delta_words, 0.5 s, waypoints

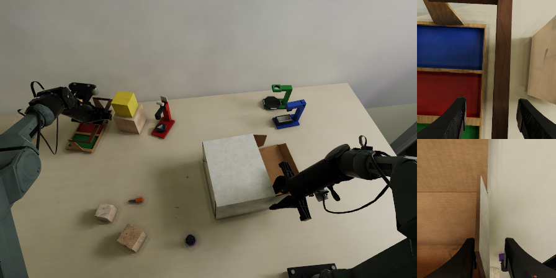R 180 649 239, -57 82 -10, 18 0 -98, 29. L -386 650 533, 4 90 43, 99 2 -13, 47. Camera 723, 0 82 57, 100 0 0

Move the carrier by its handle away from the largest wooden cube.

R left 6 down 8 away 1 tipaway 0 open 1 L right 3 down 2 away 1 tipaway 0 close 47
